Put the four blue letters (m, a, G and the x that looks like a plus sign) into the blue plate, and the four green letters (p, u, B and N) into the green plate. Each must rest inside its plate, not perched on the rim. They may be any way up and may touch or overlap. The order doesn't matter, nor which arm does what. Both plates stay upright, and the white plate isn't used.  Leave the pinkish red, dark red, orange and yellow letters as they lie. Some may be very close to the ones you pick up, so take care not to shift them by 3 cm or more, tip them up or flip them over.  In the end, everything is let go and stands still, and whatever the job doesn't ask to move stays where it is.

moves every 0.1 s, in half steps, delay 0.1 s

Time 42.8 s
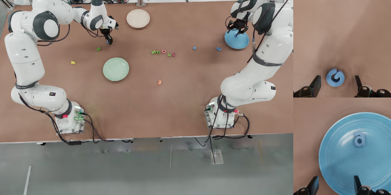C572 R671764466499600498591500458060e641630374 L423779459500600500559500419055e379643377

L501526514
L501528514
L502528515
L503528514
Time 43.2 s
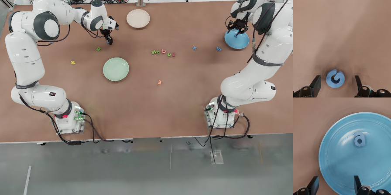C572 R671764466499600498591500458060e641630374 L423781459500600500559500419055e379644377

L503528514
L502526515
L502526515
L502526515
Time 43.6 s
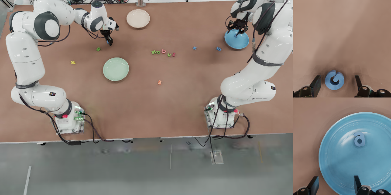C572 R671764466499600498591500458060e641630374 L423782459500600500559500419055e379645378

L504528516
L504528516
L504528516
L504532516
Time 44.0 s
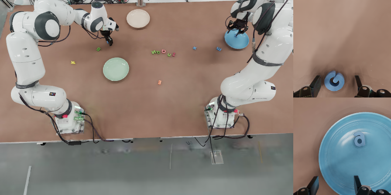C572 R671764466499600498591500458060e641630374 L423783459501600500559500419055e379645378

L504534516
L500500500
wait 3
L500496500
L500490500
L500490500500500500460
L500494500500500500460
L499498497500500500460
L500502496500500500461
